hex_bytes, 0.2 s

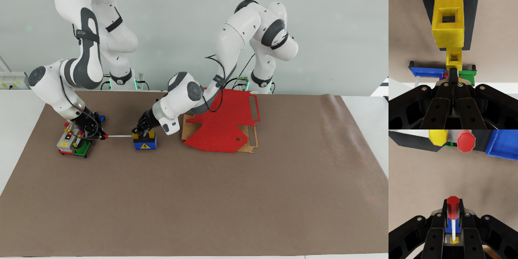R -353 808 560, 32 95 2, -3 -1 100, 17. L -213 779 568, -70 72 2, -2 1 -100, 0. Camera 891, 3 80 60, 100 -4 0

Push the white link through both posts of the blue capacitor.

800800800800800800FEC835800828800800800FFF
